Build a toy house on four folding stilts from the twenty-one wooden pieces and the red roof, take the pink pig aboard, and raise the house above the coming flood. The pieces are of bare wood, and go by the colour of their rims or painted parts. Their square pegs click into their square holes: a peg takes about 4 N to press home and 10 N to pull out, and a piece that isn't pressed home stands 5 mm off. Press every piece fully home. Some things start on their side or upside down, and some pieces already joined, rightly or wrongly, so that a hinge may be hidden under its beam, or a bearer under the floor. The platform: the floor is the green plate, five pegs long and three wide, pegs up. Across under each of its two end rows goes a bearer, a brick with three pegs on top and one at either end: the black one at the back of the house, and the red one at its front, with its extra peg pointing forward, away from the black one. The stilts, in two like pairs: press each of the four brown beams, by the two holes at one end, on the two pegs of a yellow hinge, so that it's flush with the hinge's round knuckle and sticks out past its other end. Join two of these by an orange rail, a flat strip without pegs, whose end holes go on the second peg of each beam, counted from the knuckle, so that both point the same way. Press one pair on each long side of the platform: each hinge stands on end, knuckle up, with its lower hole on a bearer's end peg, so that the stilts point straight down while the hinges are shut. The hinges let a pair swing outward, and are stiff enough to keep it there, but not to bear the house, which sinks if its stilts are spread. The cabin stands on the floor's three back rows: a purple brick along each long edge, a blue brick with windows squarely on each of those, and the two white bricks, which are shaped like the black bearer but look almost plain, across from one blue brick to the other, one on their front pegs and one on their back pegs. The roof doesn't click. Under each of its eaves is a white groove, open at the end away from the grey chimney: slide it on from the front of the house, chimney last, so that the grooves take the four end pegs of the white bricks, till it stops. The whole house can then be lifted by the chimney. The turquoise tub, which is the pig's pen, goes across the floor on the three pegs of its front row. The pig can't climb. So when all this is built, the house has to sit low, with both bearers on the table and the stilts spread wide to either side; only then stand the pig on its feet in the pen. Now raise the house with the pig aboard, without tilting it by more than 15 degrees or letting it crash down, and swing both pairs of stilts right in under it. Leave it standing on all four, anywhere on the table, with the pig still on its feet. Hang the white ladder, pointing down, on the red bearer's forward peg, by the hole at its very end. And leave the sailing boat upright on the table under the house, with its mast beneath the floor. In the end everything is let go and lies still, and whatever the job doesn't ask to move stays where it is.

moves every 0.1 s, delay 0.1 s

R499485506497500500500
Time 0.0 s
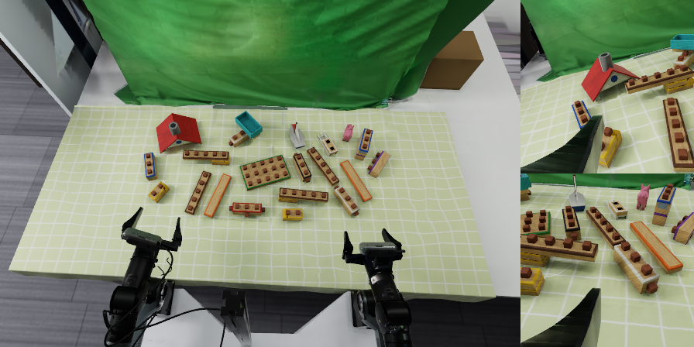C563 R575715313496538592600496507100 L433704321511519597595525484100

R499470511495500500500
R497453526492500499500
R495444539491499499500
R491453554488496496492
R487463562486493495492
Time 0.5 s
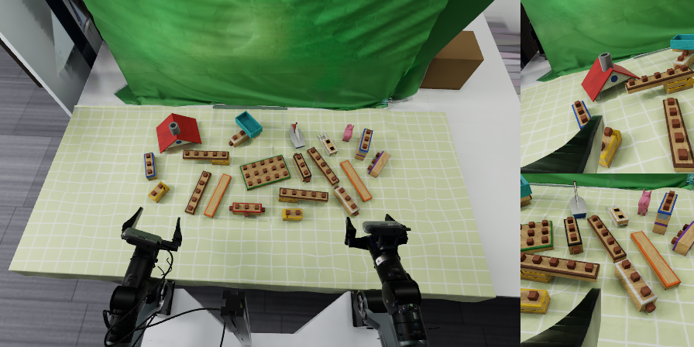C563 R574701321495549587600496507098 L433704321511519597595525484100

R481482570484490494489
R478495573483488493492
R476511575483487494489
R475521574483486494492
R474533570484486495488
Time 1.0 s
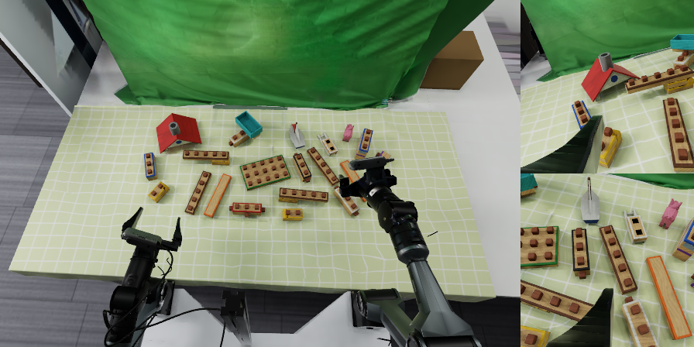C563 R567696352488569571597493523080 L433704321511519597595525484100

R474540566485486496491
R474548561487486497489
R474553556488487498492
R477554546489488499491
R479552538491489499494
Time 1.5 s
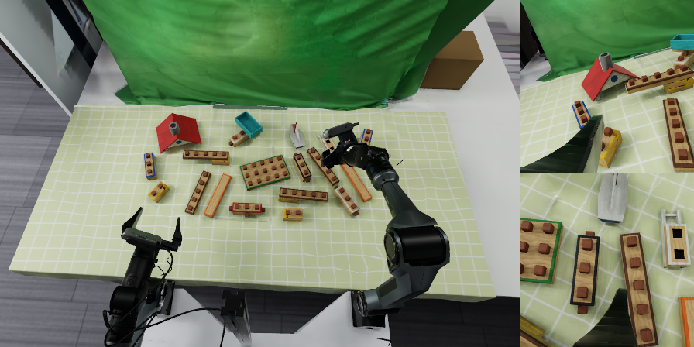C563 R558715378479583552591496542062 L433704321511519597595525484100

R484543527494492500500
R488535519497495500500
R493520511
R496508507
R499500506
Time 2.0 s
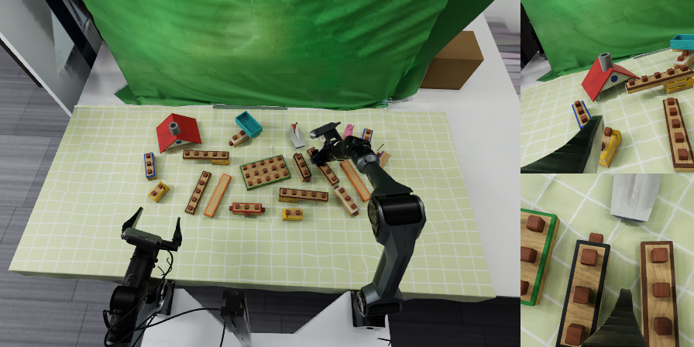C563 R552732386475587542587501550059 L433704321511519597595525484100

R500497506
R500497505
R500498505
R500499504
R500500503
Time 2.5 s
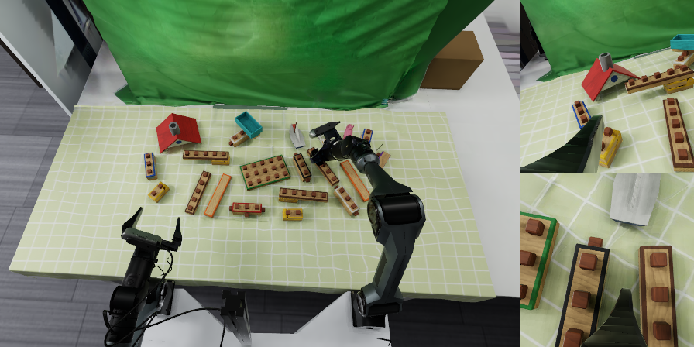C563 R552731387475587543586500550059 L433704321511519597595525484100

hold
hold
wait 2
R498507504
R497514508
R495521509
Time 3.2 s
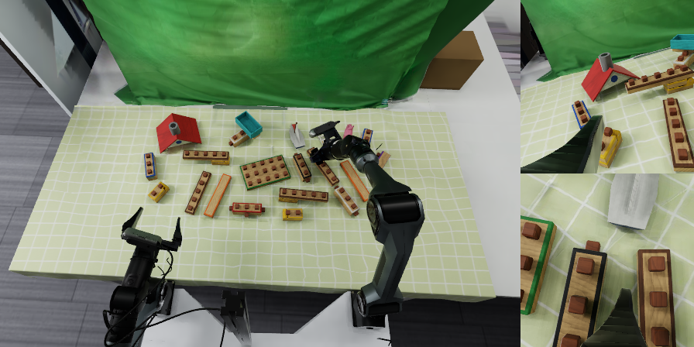C563 R552733389475586544587500550059 L433704321511519597595525484100

R494524508
R494521507
R495518507
R496512506
R497509504
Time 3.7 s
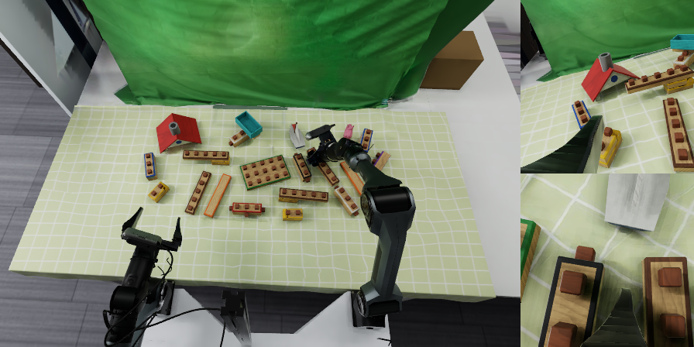C563 R551742392475587543587500550059 L433704321511519597595525484100

R498505502501500500492
R498502501501500500491
R498500500501500500495
R499501499
R499501498
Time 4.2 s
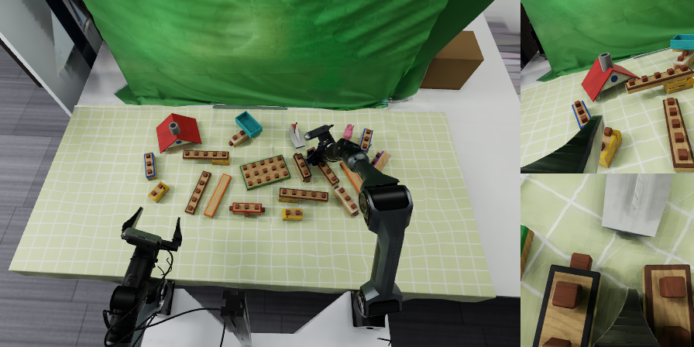C563 R550743393475586545587499550050 L433704321511519597595525484100

R499501497
R499502497499500500460
R500501497499500500460
R500501498499500500464
R501501498499500500470
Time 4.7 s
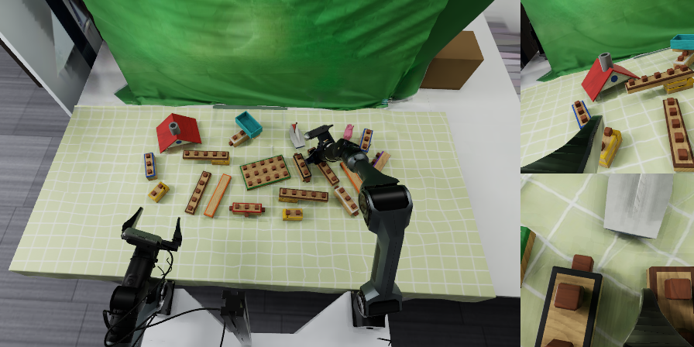C563 R550743393475586545587499550031 L433704321511519597595525484100

R501501498499500500470
R500501498499500500470
R500501498
R500501498
R500501498
R500501498
R500501498
R500501498
hold
R501485499
R501470500
R493451490503489497490
R485436483508479496490
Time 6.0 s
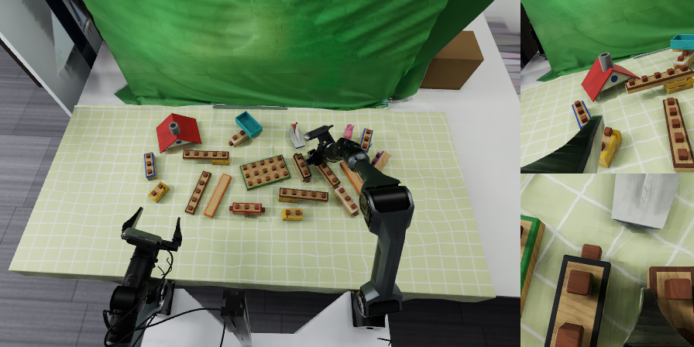C563 R549741390475588541586501551031 L433704321511519597595525484100

R477440467509466495490
R472454449507458494490
R470473435503455495490
R471483429502455497490
R475492428500457500490
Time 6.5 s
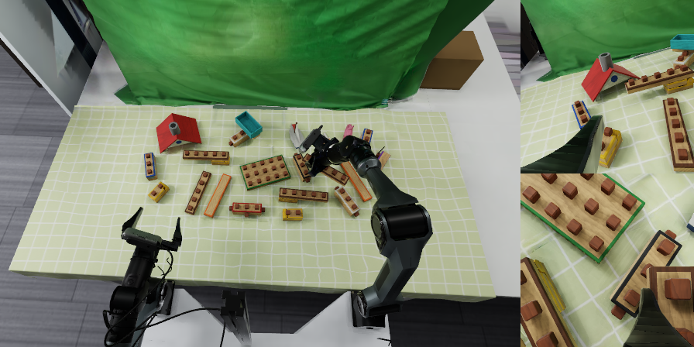C563 R541723372463588530551492586031 L433704321511519597595525484100

R478498428499459502490
R484506436497467503490
R487510443495473504490
R488514463497483503490
R488517479499490503490
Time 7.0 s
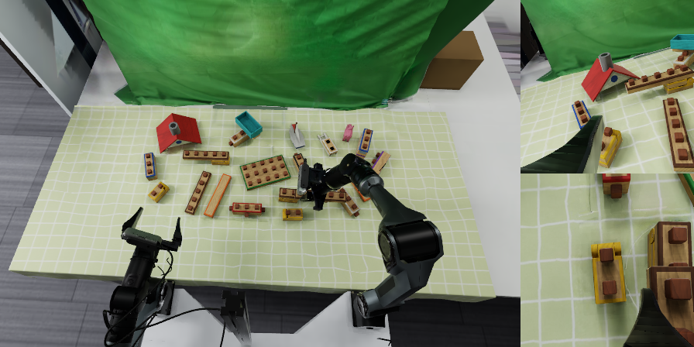C563 R534726344453588503504499600031 L433704321511519597595525484100

R490509494502496503490
R494503503503499502490
R496500507
R497499507
R497499506
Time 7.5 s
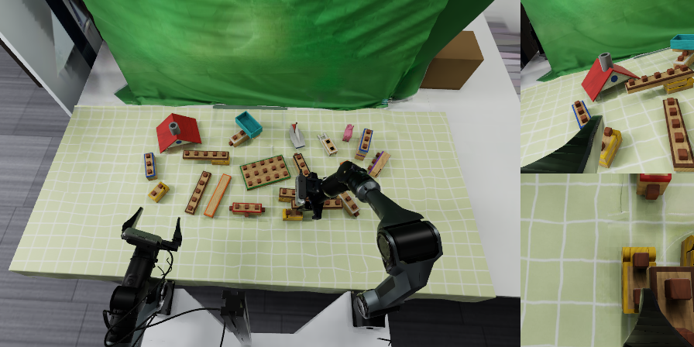C563 R531729339451587499498500600031 L433704321511519597595525484100

R497499506
R498500506
R498500504
R499499503
R499498503
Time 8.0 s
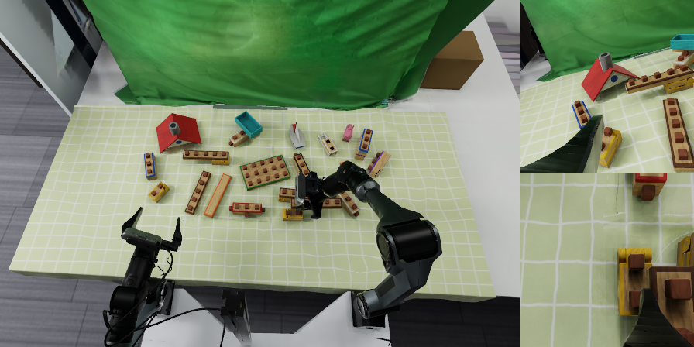C563 R531730340451587500498499600031 L433704321511519597595525484100

R499498502
R499499502
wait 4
R496500495
R492501490
R491502487
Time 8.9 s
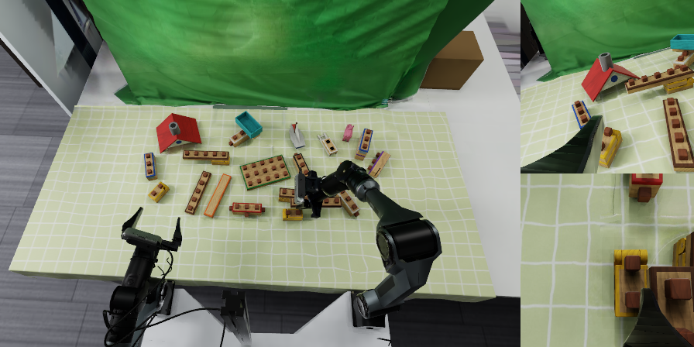C563 R530729340450587501498498600031 L433704321511519597595525484100

R491503484
R493503486
R494503488
R497503491
R499503494
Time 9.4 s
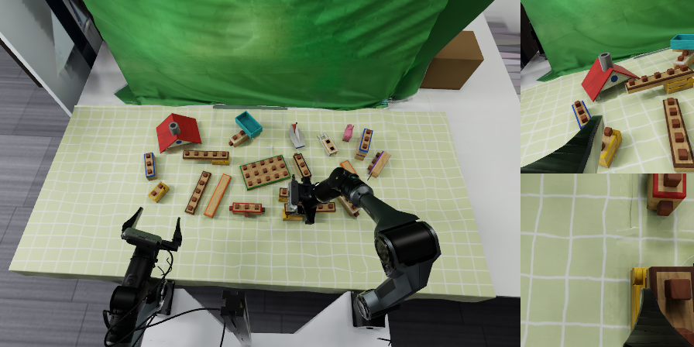C563 R526731336451587500496498600031 L433704321511519597595525484100

R500502495
R500502495
R501502495
R501502496
R501502496
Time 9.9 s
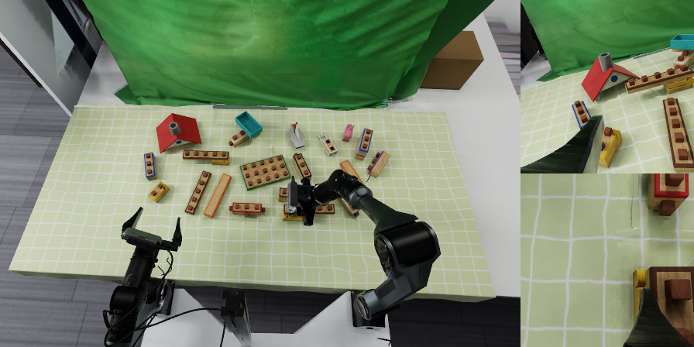C563 R525732335450587501498498600031 L433704321511519597595525484100

R502502496
R502502496
R502503496
R502503496
R502504496
R502505495
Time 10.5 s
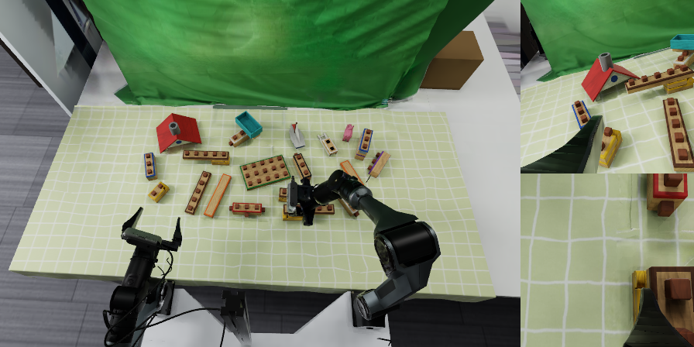C563 R525732336450587502499497600031 L433704321511519597595525484100

R502506495
R502505495
R502505495
R502505495
R503505495
R503505495
R502505495
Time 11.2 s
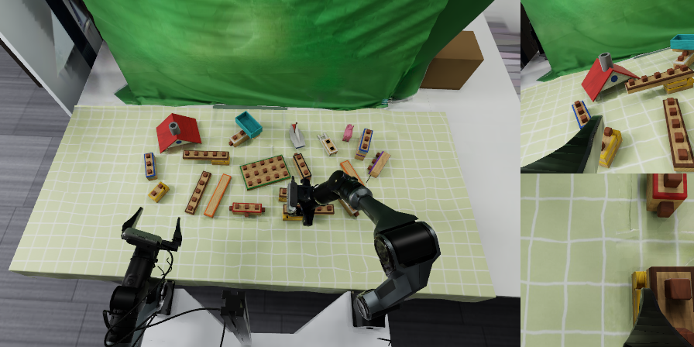C563 R525732336450586502499497600031 L433704321511519597595525484100

R502504495
R503504495
R501499498499500500490
R500493502500501501490
R500492501
R500491501
R499487500
R499483500
R505485505500499500490
R510489509
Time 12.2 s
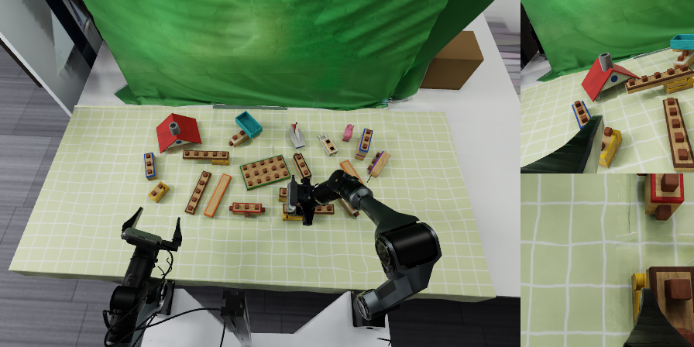C563 R525731336449586502500498600031 L433704321511519597595525484100

R515493512499499499490
R516497512498499499490
R512498507
R507498503
R503498501
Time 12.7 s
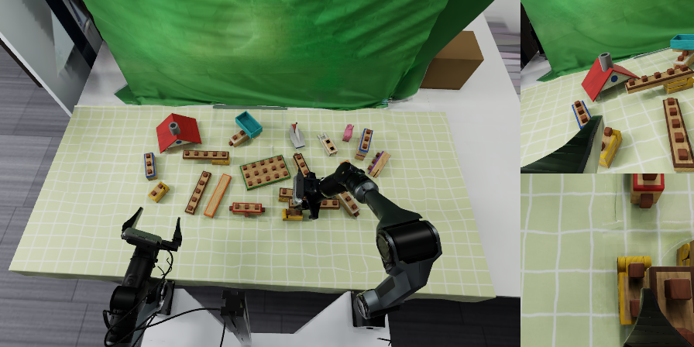C563 R529729339450586501500499600031 L433704321511519597595525484100

R502497501
R502497501
R502497500
R502498500
hold
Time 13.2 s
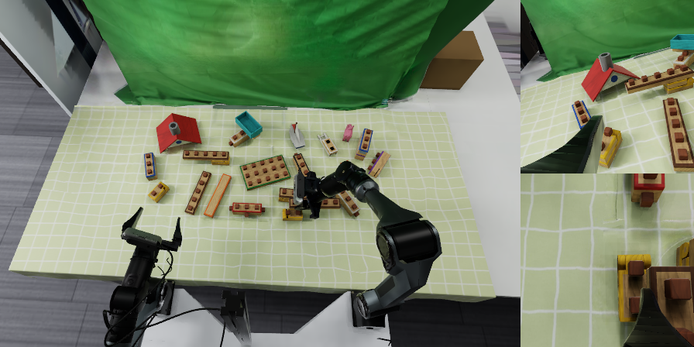C563 R530729340450586500499500600031 L433704321511519597595525484100

hold
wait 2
R496500496
R492501492
R490503489
R490504487
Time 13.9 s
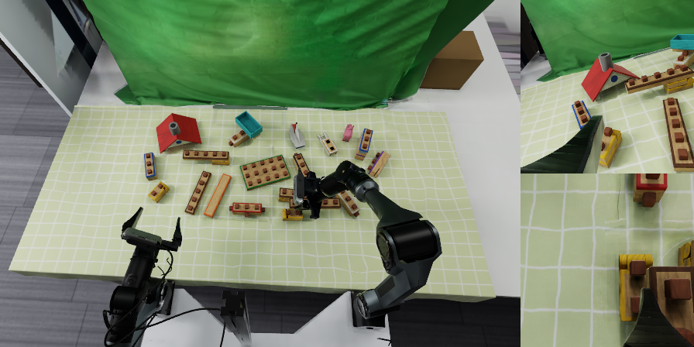C563 R529729339450587499498500600031 L433704321511519597595525484100

R492504490
R492503492
R494503495500503501490
R496504496500503501490
R496503497500503501490
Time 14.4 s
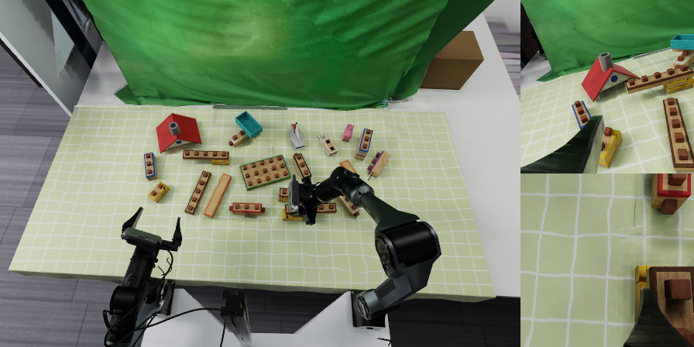C563 R526731335450587498496500600031 L433704321511519597595525484100

R497503497
R497502498
R498501499
R498501499
R498501499
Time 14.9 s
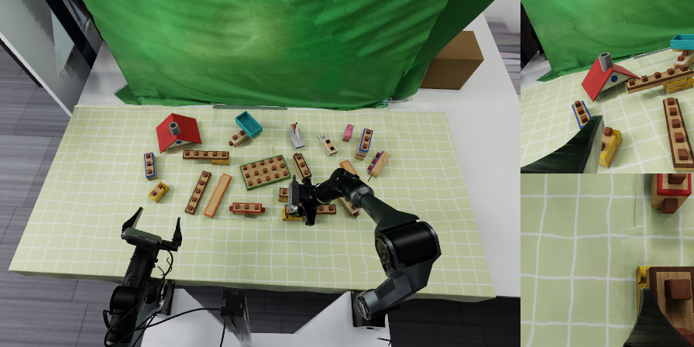C563 R526732335450587499497500600031 L433704321511519597595525484100

R498501499
R498500499
hold
hold
hold
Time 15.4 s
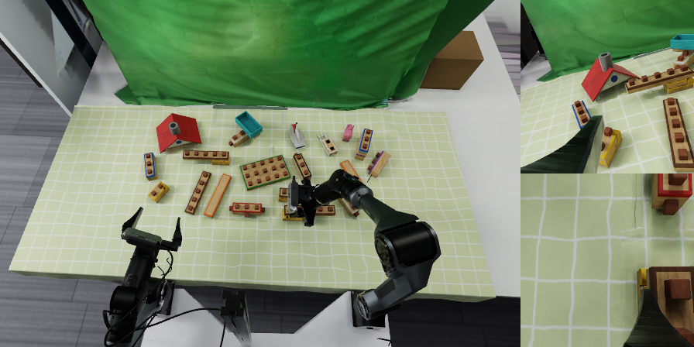C563 R526732335450587499499500600031 L433704321511519597595525484100

hold
hold
hold
R500500499
R499500497
R499500498
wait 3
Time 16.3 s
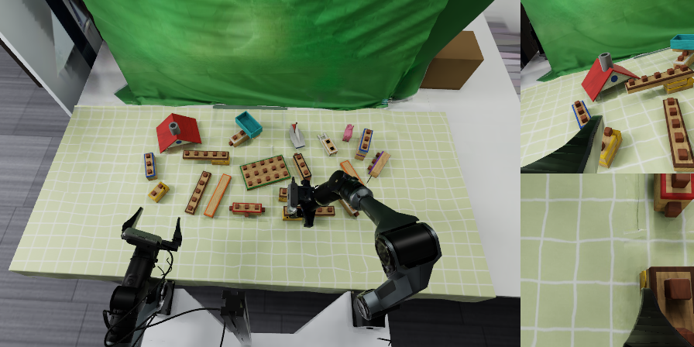C563 R525732334450586499498500600031 L433704321511519597595525484100

hold
R501502500
R502503501
R501503501
R501503501
R501504500
R501505500
R501505500
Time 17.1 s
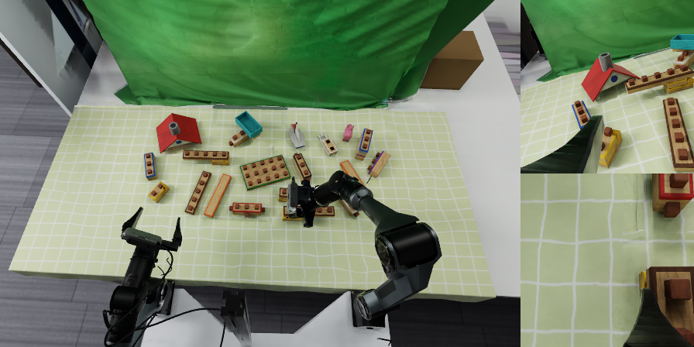C563 R525732334450586500499500600031 L433704321511519597595525484100

R501505500
R501506500
R501507500
R501506500
R501506499
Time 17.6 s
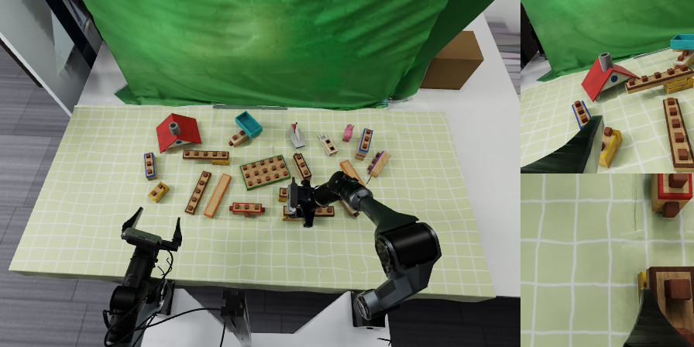C563 R525732334449586501500499600031 L433704321511519597595525484100

R501506499
R501505499
R501505499
R501505499
R501503499
hold
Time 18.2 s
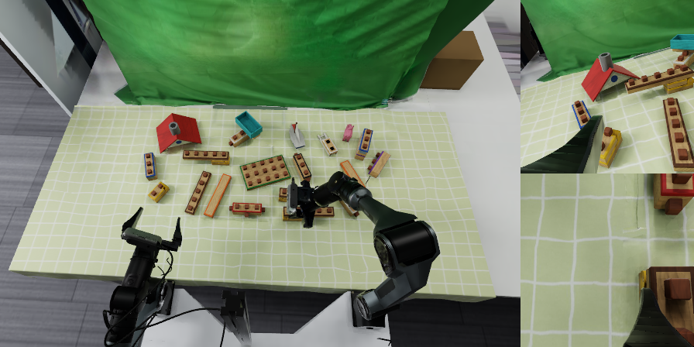C563 R525734334450586500499500600031 L433704321511519597595525484100

hold
hold
R505511496498499498490
R509521492497498497490
R511526488495498495490
R514531484494498493490
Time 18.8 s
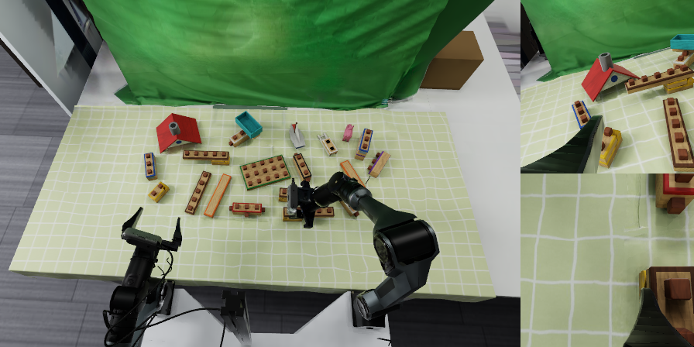C563 R525734334449586499498500600031 L433704321511519597595525484100

R515530482493497492490
R515528483494497493490
R515528483494497493490
R514528483494497493490
R509518490496499495490
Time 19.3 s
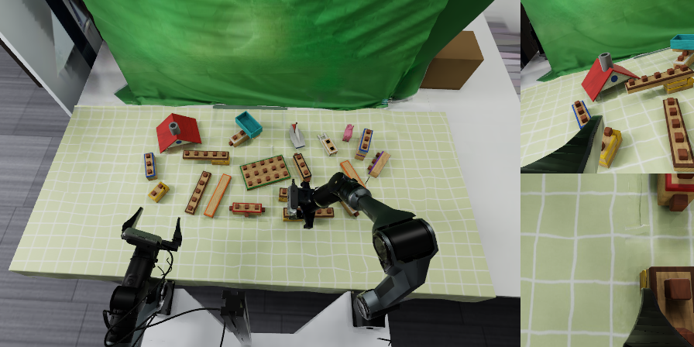C563 R525735334449586499498500600031 L433704321511519597595525484100

R503508496498500498490
R501504498499500499490
R499500500500501500490
hold
R501502499
R501502499
R501503499
R501503499
R501503499
R501502499
R501502499
R500489499
R500476500500501500490
R507464505500506500490
R512455510501510501490
R510470509502510501490
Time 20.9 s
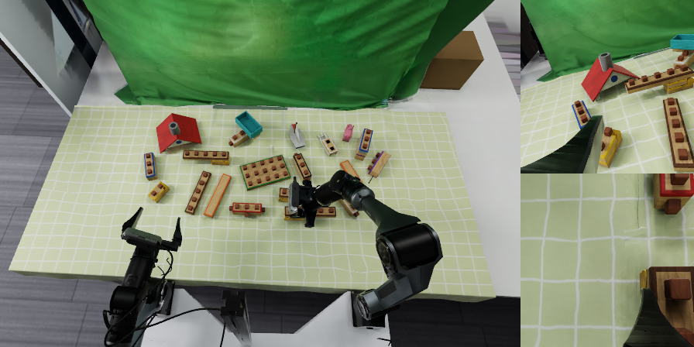C563 R527730334449586500502501600031 L433704321511519597595525484100

R505489505502507500490
R501498502501503500490
R500499502
R499497502
R499497502
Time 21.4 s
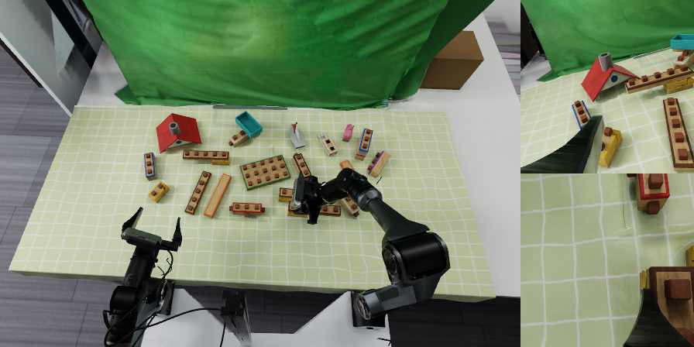C563 R529726335449586503509501600031 L433704321511519597595525484100

R499497502
R499497502
R499497501
R499497501
R499497501
R500498501
R500498501
